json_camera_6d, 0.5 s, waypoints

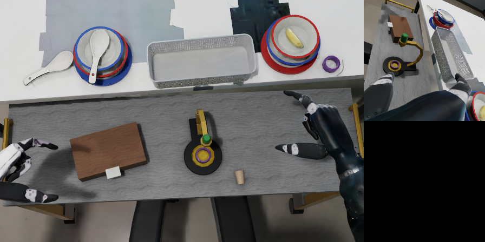R 204 -2 910, -79 -15 60, 8 -99 -13, 96, tips -3 63 170, -3 176 173, -13 98 123, -34 102 116, -48 104 110. L -249 97 829, 86 32 39, 18 -92 34, 77, tips 0 101 136, 1 204 131, 10 127 91, 27 127 89, 49 130 87. Camera 1004, 0 -28 -96
{"right": {"position": [0.204, -0.002, 0.910], "rotation": [-0.607, 0.058, -0.792, 0.081, -0.988, -0.134], "gripper": 0.096, "thumb": [-0.003, 0.063, 0.170], "index": [-0.003, 0.176, 0.173], "middle": [-0.013, 0.098, 0.123], "ring": [-0.034, 0.102, 0.116], "little": [-0.048, 0.104, 0.110]}, "left": {"position": [-0.249, 0.097, 0.829], "rotation": [-0.467, 0.222, 0.856, 0.185, -0.922, 0.340], "gripper": 0.077, "thumb": [0.000, 0.101, 0.136], "index": [0.001, 0.204, 0.131], "middle": [0.010, 0.127, 0.091], "ring": [0.027, 0.127, 0.089], "little": [0.049, 0.130, 0.087]}}

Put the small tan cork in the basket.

{"right": {"position": [0.196, 0.005, 0.921], "rotation": [-0.649, 0.070, -0.758, 0.048, -0.990, -0.133], "gripper": 0.076, "thumb": [-0.003, 0.071, 0.171], "index": [-0.004, 0.166, 0.177], "middle": [-0.013, 0.098, 0.123], "ring": [-0.034, 0.102, 0.116], "little": [-0.048, 0.104, 0.110]}, "left": {"position": [-0.249, 0.097, 0.829], "rotation": [-0.467, 0.222, 0.856, 0.185, -0.922, 0.340], "gripper": 0.077, "thumb": [0.000, 0.101, 0.136], "index": [0.001, 0.204, 0.131], "middle": [0.010, 0.127, 0.091], "ring": [0.027, 0.127, 0.089], "little": [0.049, 0.130, 0.087]}}
